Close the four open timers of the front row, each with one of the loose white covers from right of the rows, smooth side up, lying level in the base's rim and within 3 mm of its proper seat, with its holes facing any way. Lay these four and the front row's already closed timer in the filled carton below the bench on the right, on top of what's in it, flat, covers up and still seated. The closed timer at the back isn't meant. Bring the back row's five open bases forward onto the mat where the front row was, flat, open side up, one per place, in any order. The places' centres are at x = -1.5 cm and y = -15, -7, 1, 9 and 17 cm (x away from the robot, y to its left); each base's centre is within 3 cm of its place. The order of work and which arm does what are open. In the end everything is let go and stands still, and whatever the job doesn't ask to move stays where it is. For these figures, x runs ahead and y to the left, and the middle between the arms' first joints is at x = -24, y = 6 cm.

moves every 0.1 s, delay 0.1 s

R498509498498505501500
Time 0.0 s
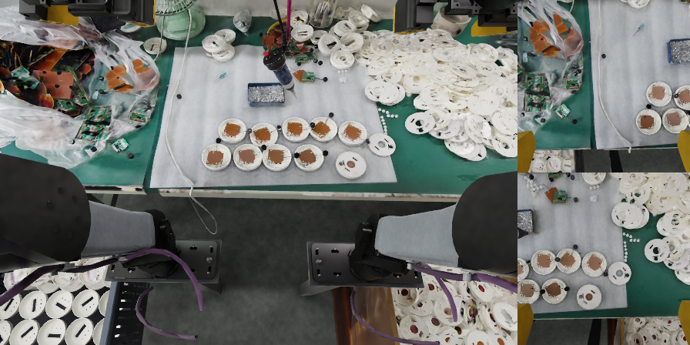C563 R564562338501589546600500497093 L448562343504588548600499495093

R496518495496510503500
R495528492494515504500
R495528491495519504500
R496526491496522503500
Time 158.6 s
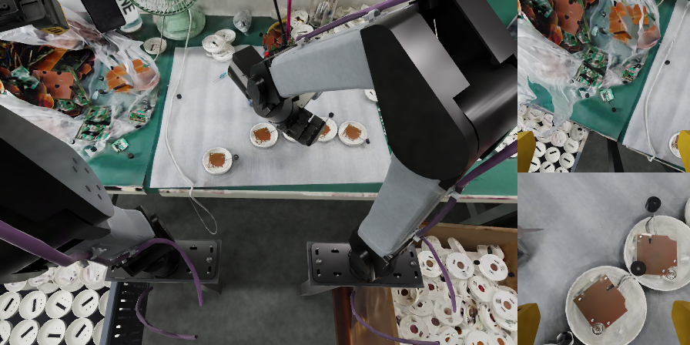C563 R523628348538582542575498434084 L418562333483588545593499537093

R501510500
R502510500
R501508500
R501505500
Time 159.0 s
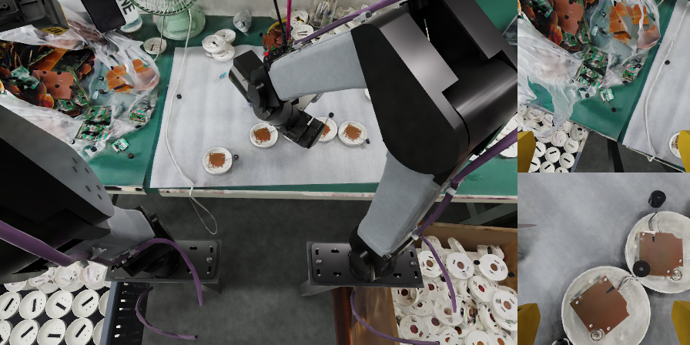C563 R523631348539582542575498434084 L418562333483588545593499537093

R500503500
R500502499
R501502498
R501502498
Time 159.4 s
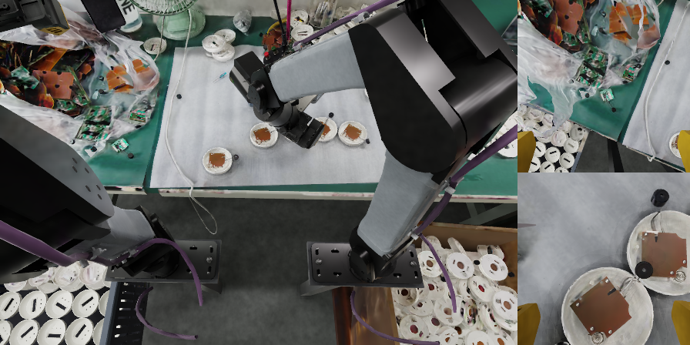C563 R523631349538582542575498434084 L418562333483588545593499537093

R501502498
hold
hold
hold
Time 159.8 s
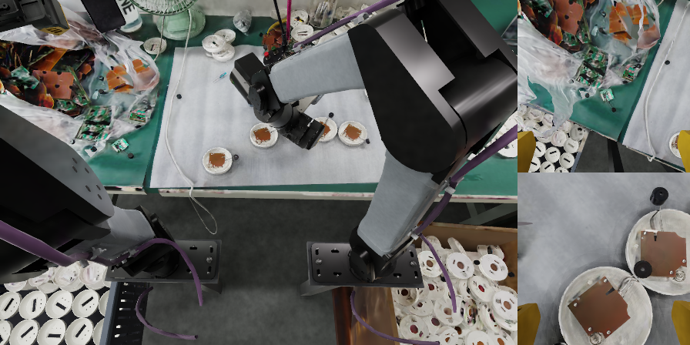C563 R524631348538582542575498434084 L418562333483588545593499537093

hold
R499503500500501501500
R499505500
R500508500
R500508500
R499506501
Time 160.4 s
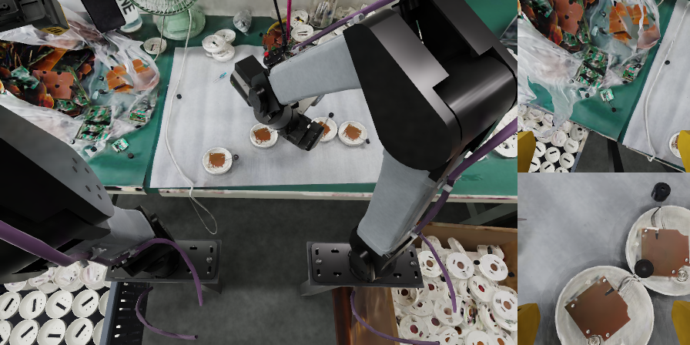C563 R524633348539582541575497434084 L418562333483588545593499537093

R498504501
R498503501
R499502501
R499501500501501501477
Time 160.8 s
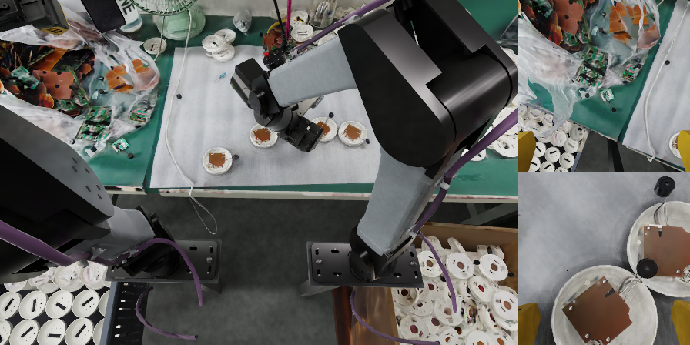C563 R524634348539582542575498434084 L418562333483588545593499537093

R499501500501501501477
R499500500500501501488
hold
hold
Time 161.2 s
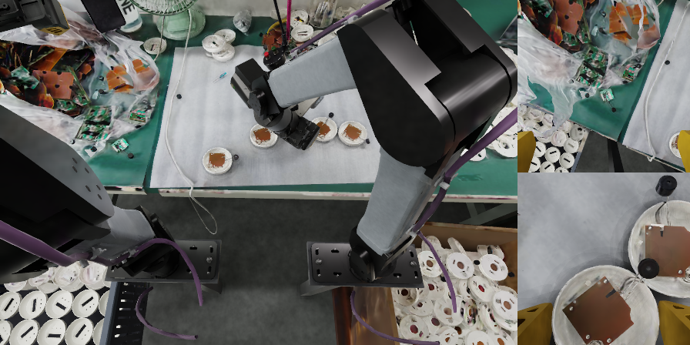C563 R524635348538582542575498434065 L418562333483588545593499537093

hold
R499490497500501501487
R498481493500500501487
R495474481500500501487
R492469468
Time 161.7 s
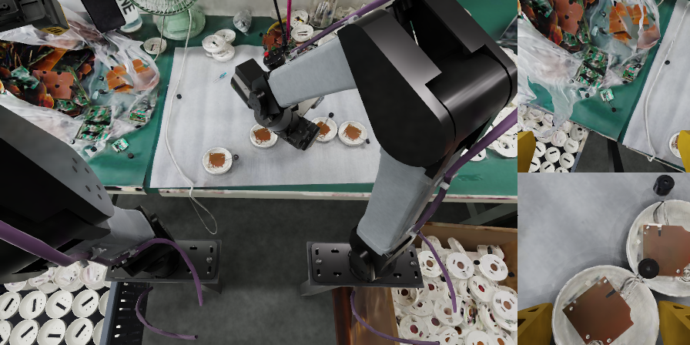C563 R524634347539583541575497433064 L418562333483588545593499537093

R490470469
R493481462
R498492459
R500496458498502497490
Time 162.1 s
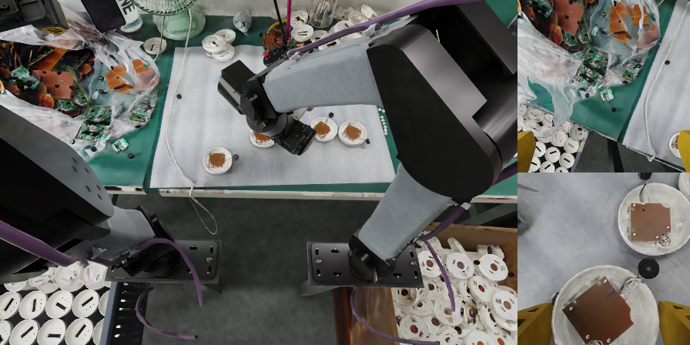C563 R519628338536583543576500435064 L418562333483588545593499537093

R500499466
R502501475
R504503480
R504502483
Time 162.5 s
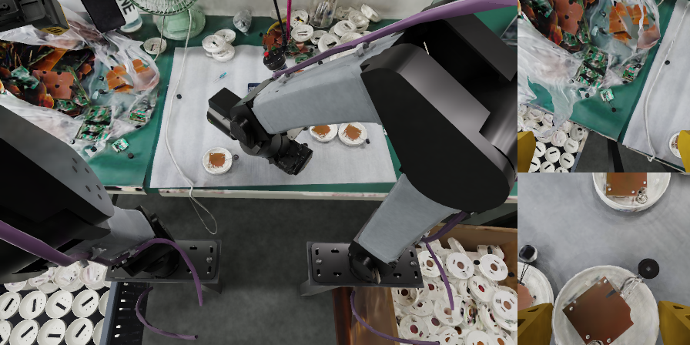C563 R517631330538583541575499434064 L418562333483588545593499537093

R503501486
R503499490
R503501493
R503502495
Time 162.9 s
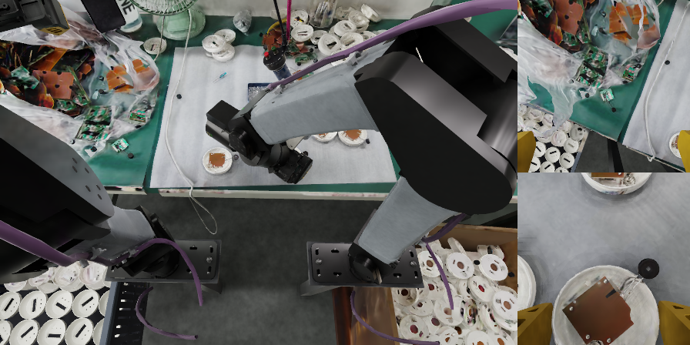C563 R518632327538583541574499433064 L418562333483588545593499537093

R502505496
R500506497
R500505498
R500502498
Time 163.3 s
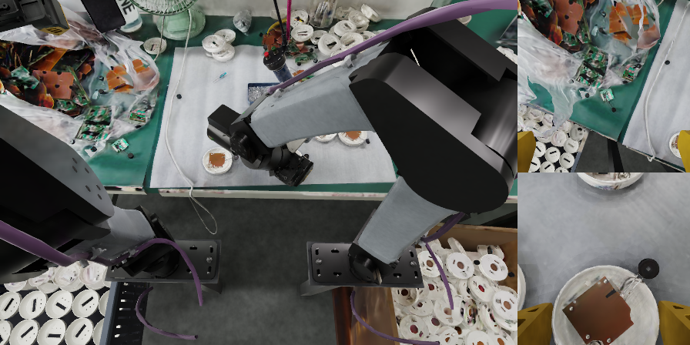C563 R518634326539583540574498433064 L418562333483588545593499537093

hold
R500499498
R500499498
R501499498
R501499498
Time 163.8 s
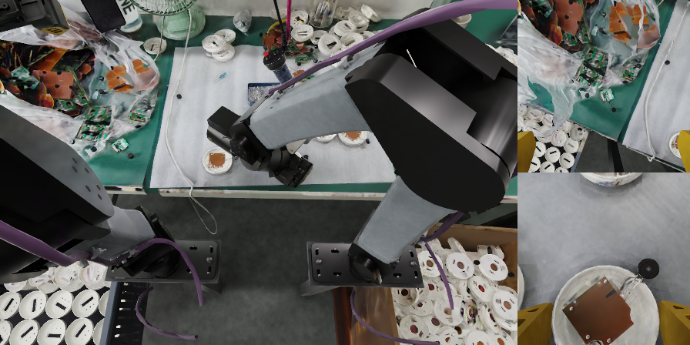C563 R518634326538583541574499433064 L418562333483588545593499537093

R501499499
hold
hold
hold
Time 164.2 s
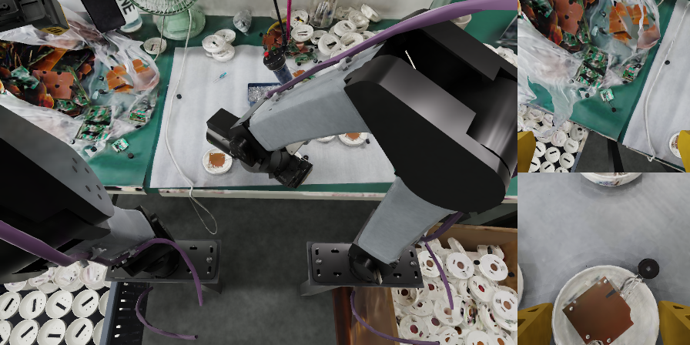C563 R518634326539582542575499433064 L418562333483588545593499537093

R501499500500500500520
R501499499500500500520
R501499499500500500515
hold
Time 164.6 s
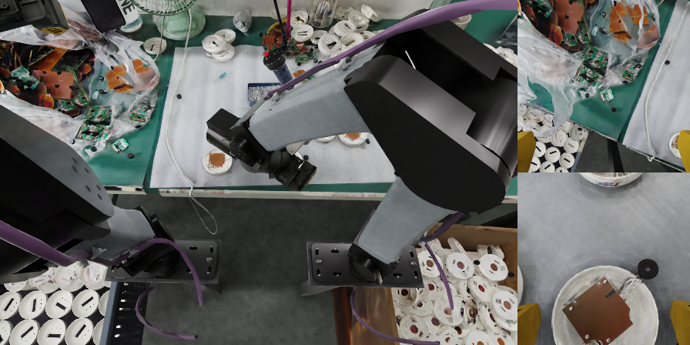C563 R518634326539582542575498433083 L418562333483588545593499537093

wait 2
R500489500
R500479500
R498464502
R495453506
R489459513499507504500
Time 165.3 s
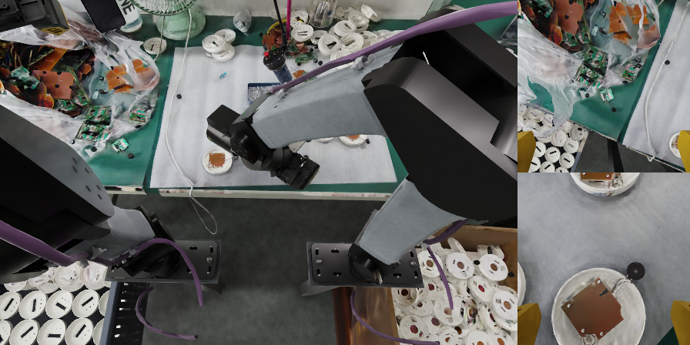C563 R517628326538582542575499433083 L418562333483588545593499537093

R488471516495513505500
R488486518492519506500
R488498517489522507500
R486504514487523509500
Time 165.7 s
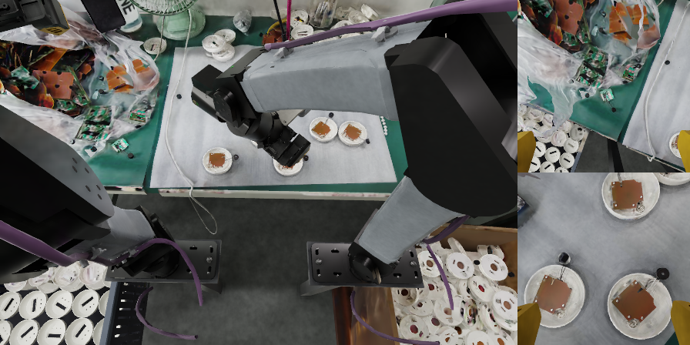C563 R512619334539584537565504424083 L418562333483588545593499537093

R484504513487523510500
R483503514488523511500
R484505512488522511500
R489506505489517508500
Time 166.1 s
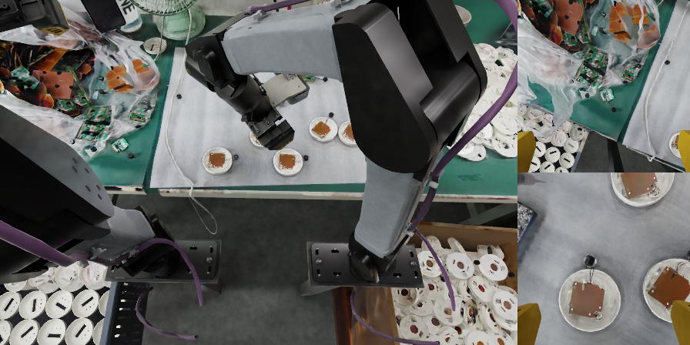C563 R507619342537590524546505412083 L418562333483588545593499537093

R492510501490513506500
R493513498491510505500
R493515500492509504500
R493514502493508504500
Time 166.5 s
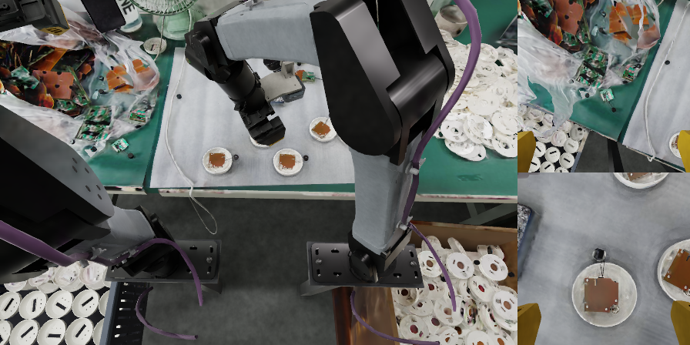C563 R505622343535592517537503407083 L418562333483588545593499537093

R494512502494506504500
R496511500494505504500
R496511499495503504500
R496513499495503503500
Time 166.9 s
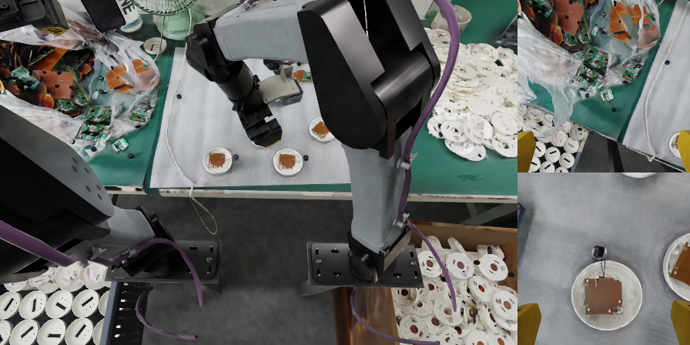C563 R505624344535593514534502406083 L418562333483588545593499537093

R497515499495503503500
R497515499496502503500
R496513499496502503500
R497512499496502503500
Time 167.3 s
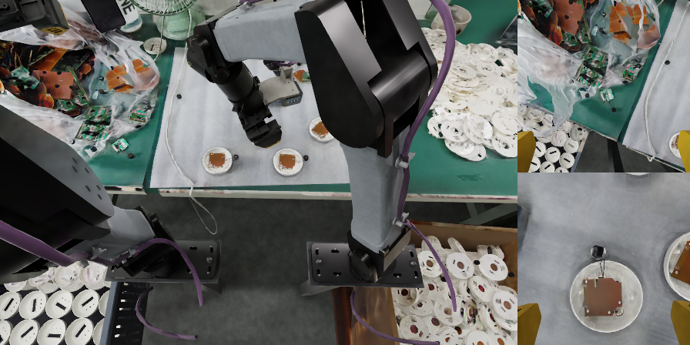C563 R505625343535593514534501406083 L418562333483588545593499537093

R497511499496502503500
R497511499496502503500
R497511499496502503500
R498509499496502503500
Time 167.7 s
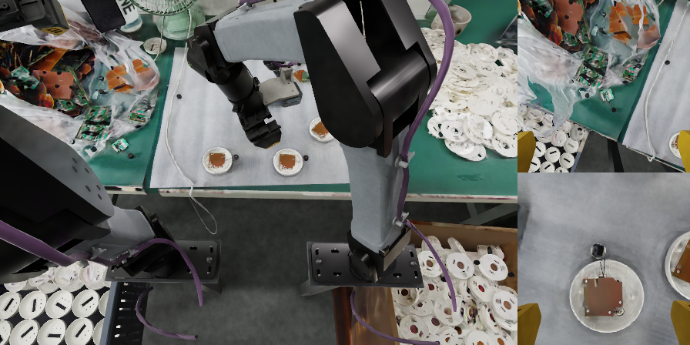C563 R504626343534593512533500406083 L418562333483588545593499537093

R498506499497501502500
R498502500
hold
hold
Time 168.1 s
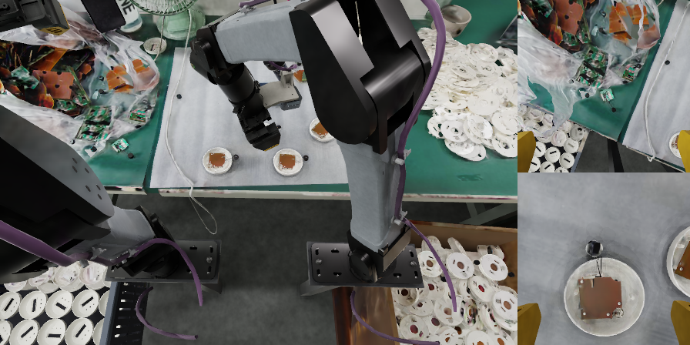C563 R504628343533594509532498405083 L418562333483588545593499537093

hold
R499498501
R500498501
R500498501
R500498501
R500498501
R500498501
R500502501
R500505502
R500507502
R500510502
R501512501
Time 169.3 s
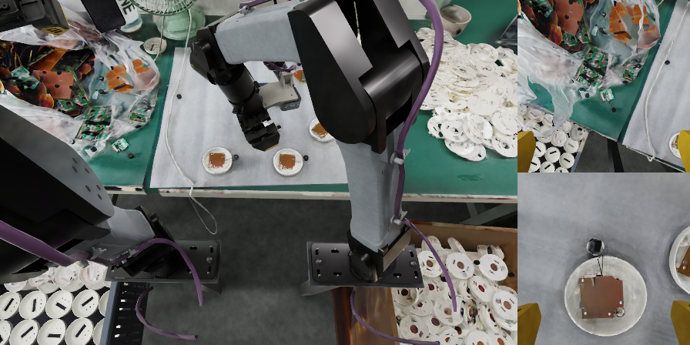C563 R503629343532594510532499405083 L418562333483588545593499537093

R502511500
R503509499
R504507498
R505507497
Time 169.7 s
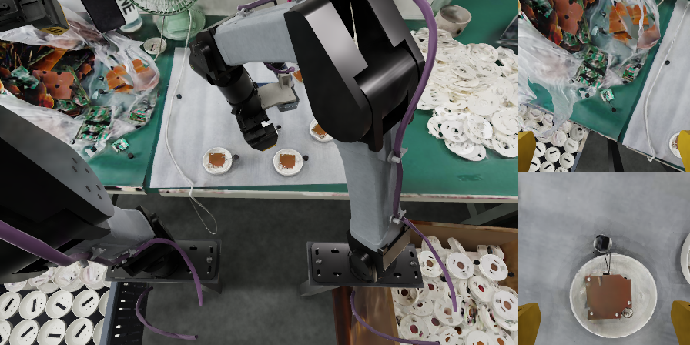C563 R503630344531594511532500405083 L418562333483588545593499537093

R505507496
R505506497
R503503498
hold
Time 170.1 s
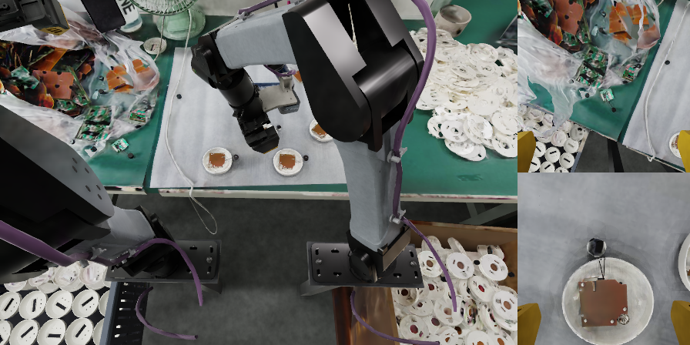C563 R504631343533594509532498405083 L418562333483588545593499537093

hold
hold
R501503500
R501506500501500500500
R501507500
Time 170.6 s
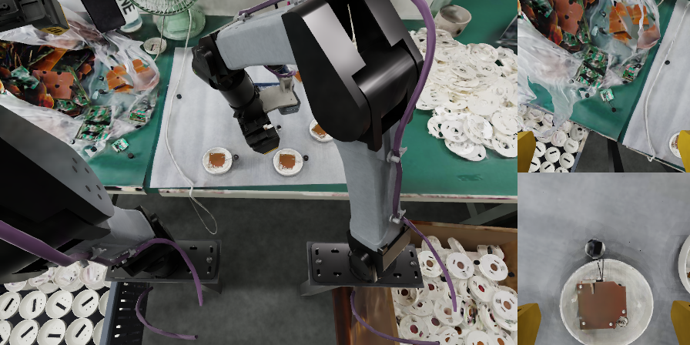C563 R504632343533594509532498405083 L418562333483588545593499537093

R501508501
R500506502
R500505502
R500503502
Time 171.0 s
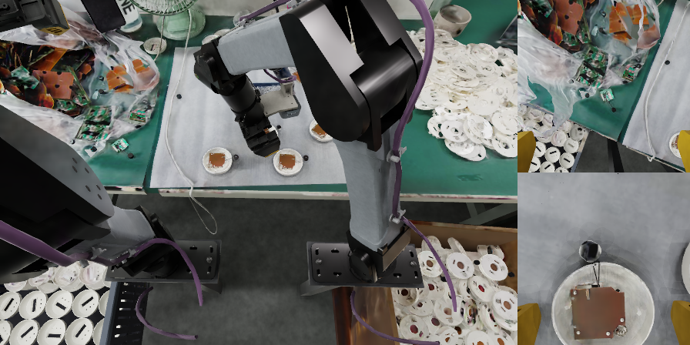C563 R504634343532594510532499405083 L418562333483588545593499537093

R500501502
R500501501501500499478
R501500501501500499478
R501500501501500499488
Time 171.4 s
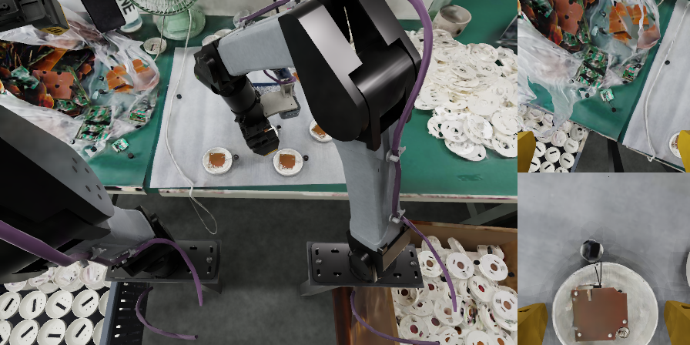C563 R504635343532594510532499405065 L418562333483588545593499537093

hold
hold
hold
R499490497500500499486
R498480494
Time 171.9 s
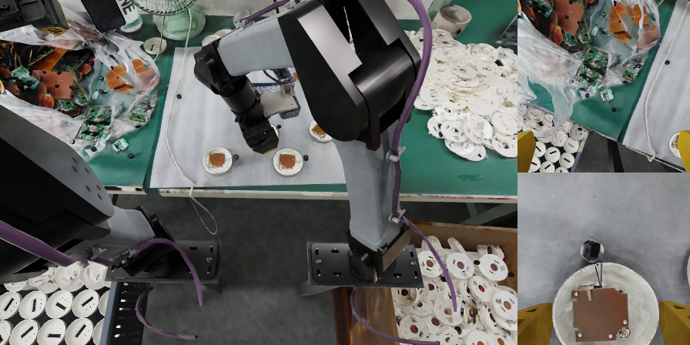C563 R504635343533594510532499405065 L418562333483588545593499537093

R494471481500495500490
R491463469500490500490
R486464459501484501490
R488470455501481501490
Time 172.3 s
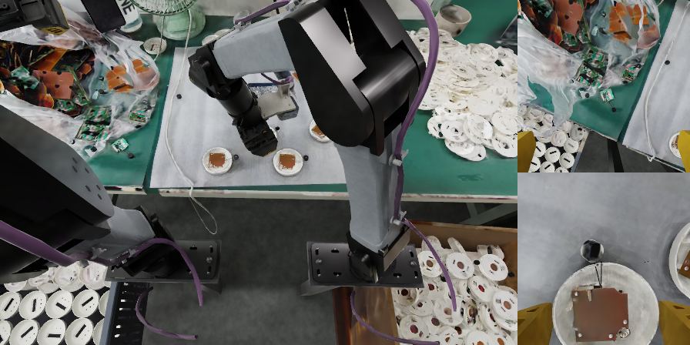C563 R501630337532594513540499408065 L418562333483588545593499537093

R494480463500483500490
R497494476499489500490
R496501487500493501490
R494504493501495502490
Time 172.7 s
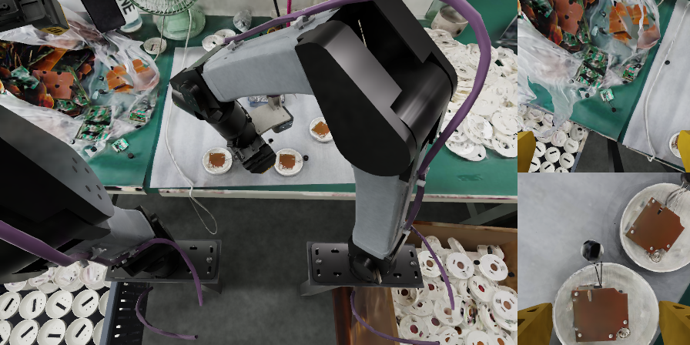C563 R501630327532593515551496414065 L418562333483588545593499537093

R491503495502496503490
R490503496503496503490
R491501497502497503490
R493502499502498503490
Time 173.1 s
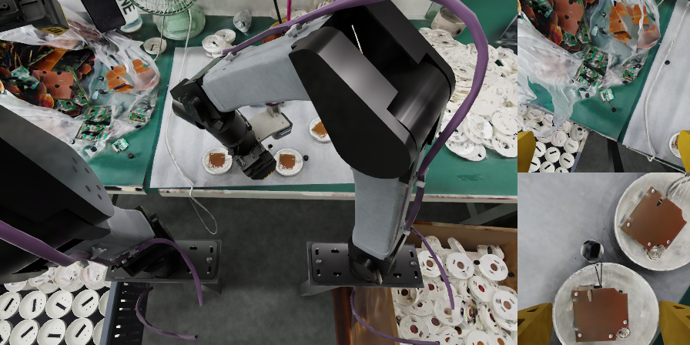C563 R500632325531593517554497416065 L418562333483588545593499537093

R494503501501499503490
R495505500
R495506500
R495504500
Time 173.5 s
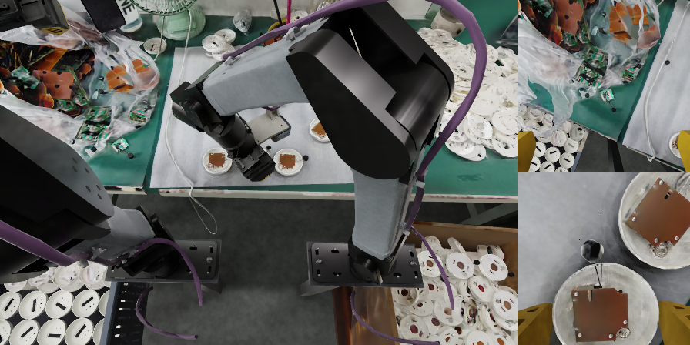C563 R499634326530594518554499416065 L418562333483588545593499537093

R496502499
R496500499
R496499499
R497499499
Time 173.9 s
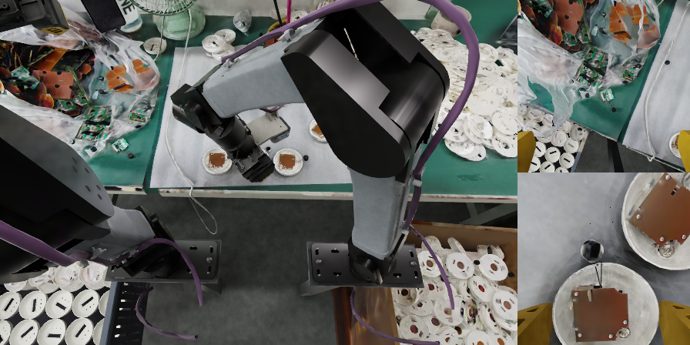C563 R499635326530594518555499416065 L418562333483588545593499537093

R497499499
R497499499
R497499499
R497499499
R497499499
R497499499
R497499499
R497499499
R498499499
R498499499
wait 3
R499499500500500500519
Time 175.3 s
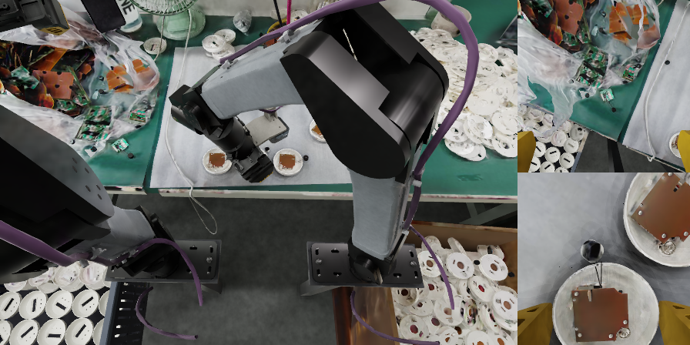C563 R498635326530594518555499417065 L418562333483588545593499537093

R499499500500500500519
R500499500500500500515
hold
hold
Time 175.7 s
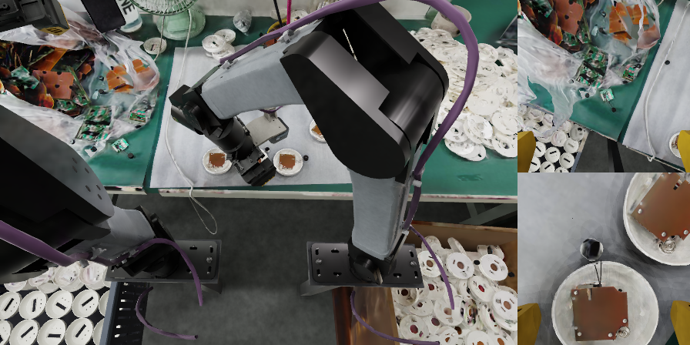C563 R498635326529594518555499417083 L418562333483588545593499537093

hold
R500488501500500500510
R500477501500500500510
R507462500500502501506
R515448498500503502500
R532457496498507504500
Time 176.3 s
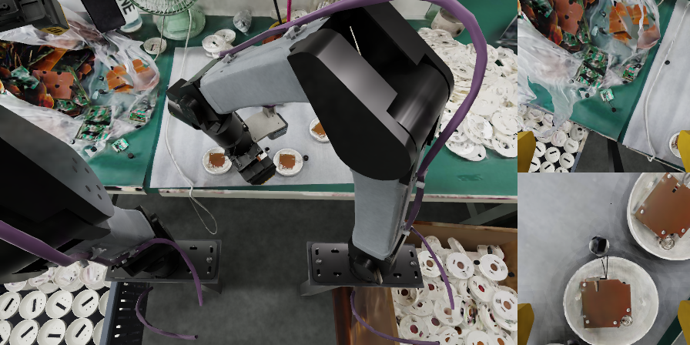C563 R497628326527594519555501417093 L418562333483588545593499537093

R545473495496510504500
R549490494494511503500
R551501492492510503500
R547503494493510505500
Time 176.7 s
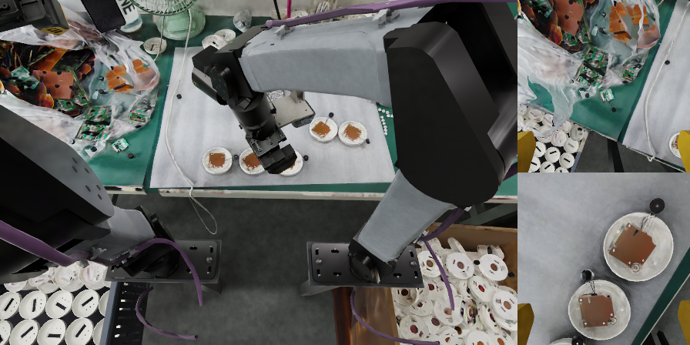C563 R510621327522596515545503411093 L418562333483588545593499537093

R537501497495508505500
R533500505496508507500
R532501511497508508500
R535503519497510509500
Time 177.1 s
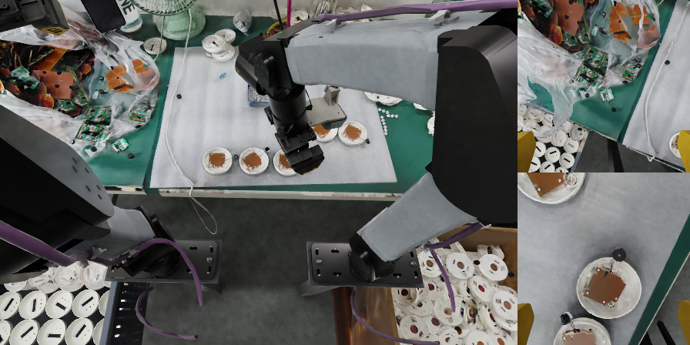C563 R522621328518598507534501406093 L418562333483588545593499537093

R534502524497510510500
R519501518499505508500
R513500525499505509500
R509500532499506509500
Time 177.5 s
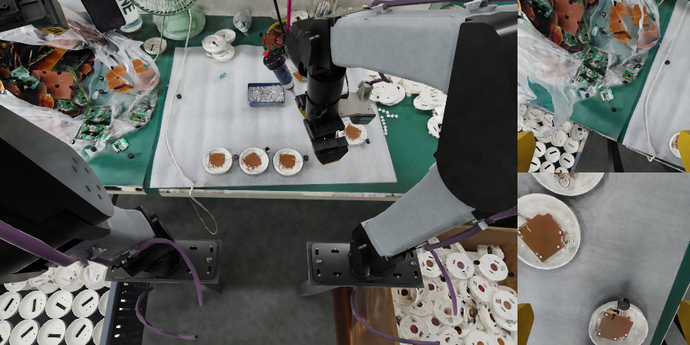C563 R532622332512599502523500403093 L418562333483588545593499537093

R512500538499508509500
R509501527499506506500
R505504521499504506500
R504507519499503505500
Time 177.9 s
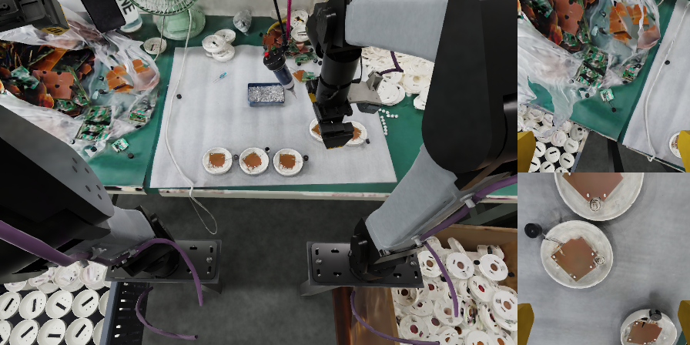C563 R536622341506600500515500401093 L418562333483588545593499537093

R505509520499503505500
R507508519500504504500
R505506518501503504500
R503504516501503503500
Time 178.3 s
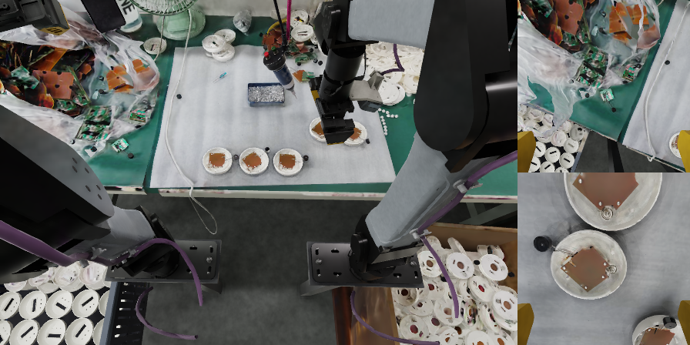C563 R538624345503600498512498401093 L418562333483588545593499537093

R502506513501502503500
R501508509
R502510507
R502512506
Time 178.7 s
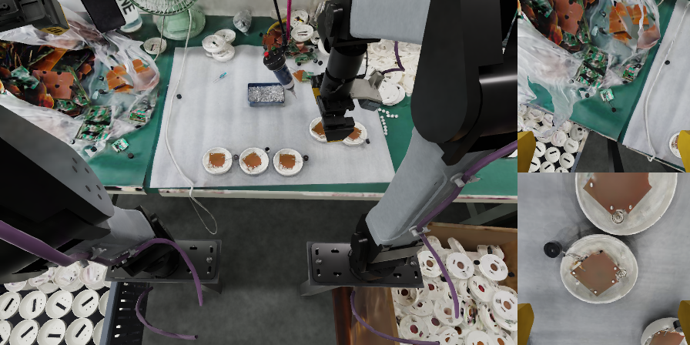C563 R538625347501600499512499401093 L418562333483588545593499537093

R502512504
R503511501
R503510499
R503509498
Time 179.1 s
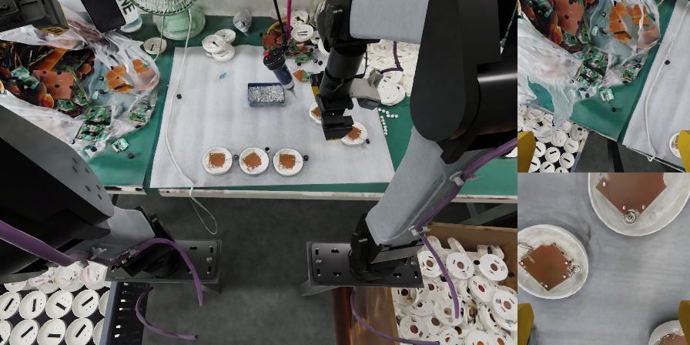C563 R538626348501600501512501401093 L418562333483588545593499537093

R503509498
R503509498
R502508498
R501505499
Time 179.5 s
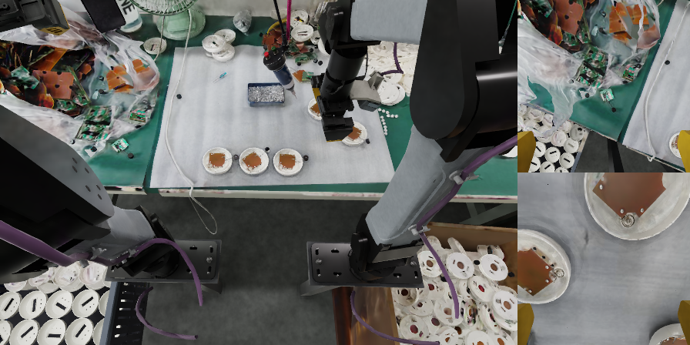C563 R539627347500600499511499401093 L418562333483588545593499537093

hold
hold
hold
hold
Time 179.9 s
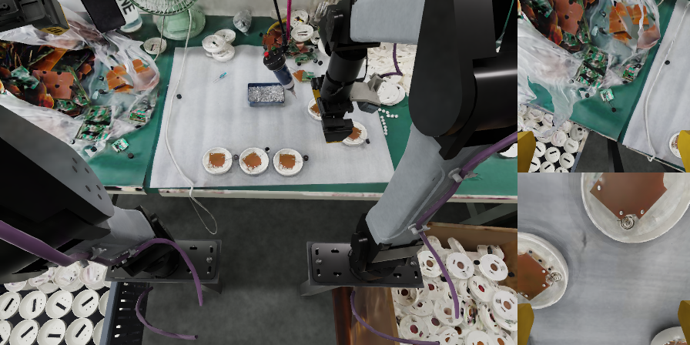C563 R539628348500600499511499401093 L418562333483588545593499537093

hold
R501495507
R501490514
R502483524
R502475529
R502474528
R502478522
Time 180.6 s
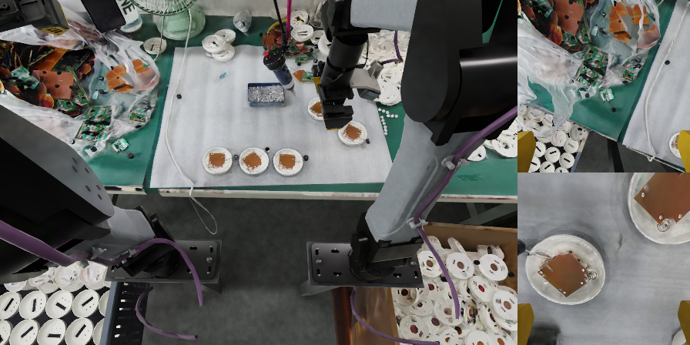C563 R539624358499600502510502401093 L418562333483588545593499537093

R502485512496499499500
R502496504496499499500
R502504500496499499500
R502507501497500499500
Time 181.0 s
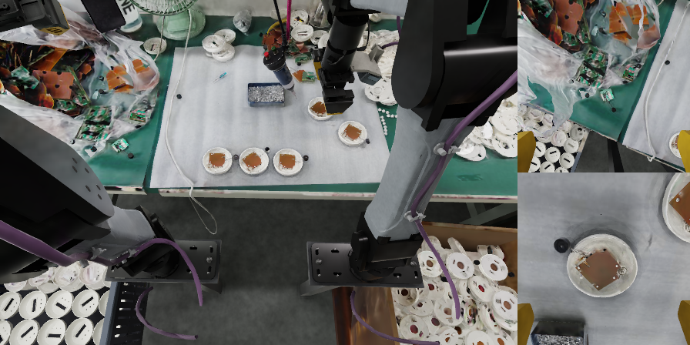C563 R540623362500600501511501401093 L418562333483588545593499537093

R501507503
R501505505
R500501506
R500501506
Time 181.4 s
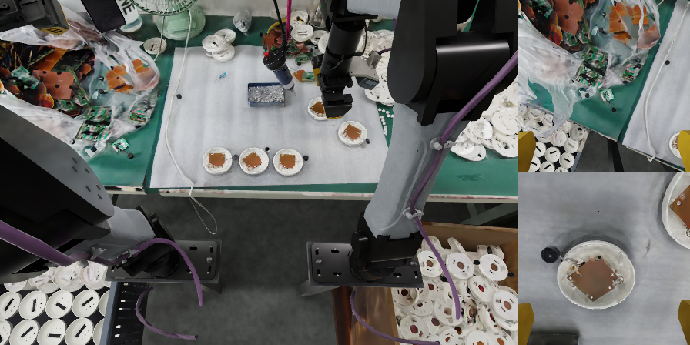C563 R540626362500600497511497401093 L418562333483588545593499537093

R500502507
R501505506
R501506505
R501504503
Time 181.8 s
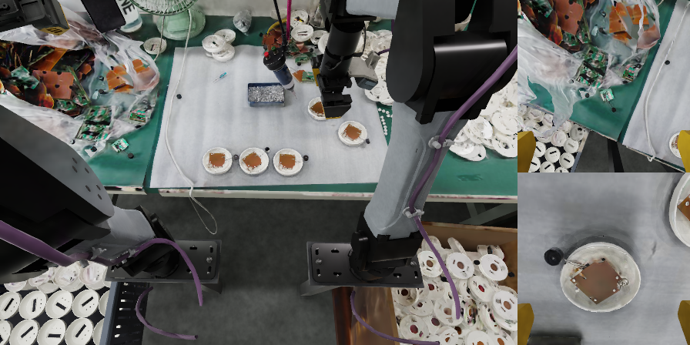C563 R540627363500600499511499401093 L418562333483588545593499537093

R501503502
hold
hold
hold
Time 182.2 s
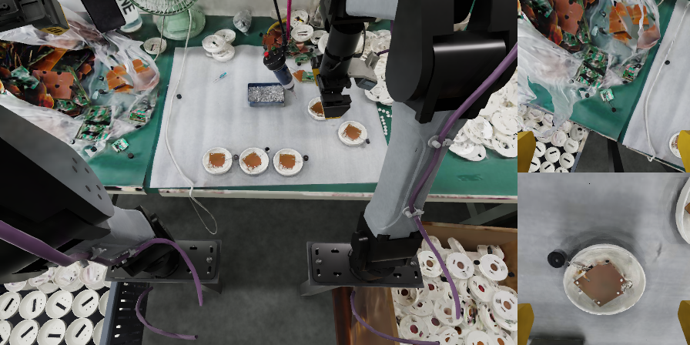C563 R540628363500600499511499401093 L418562333483588545593499537093

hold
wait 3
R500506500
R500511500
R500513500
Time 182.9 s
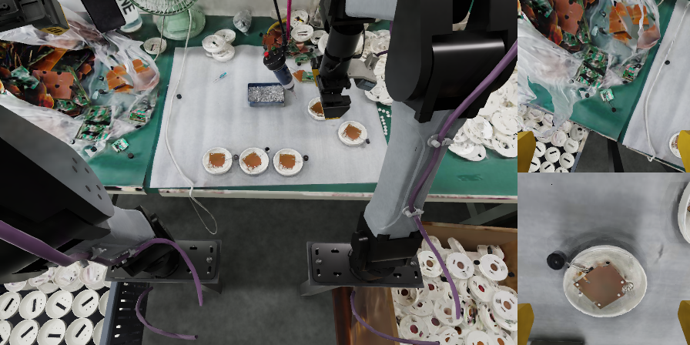C563 R540629363500600499511499401093 L418562333483588545593499537093

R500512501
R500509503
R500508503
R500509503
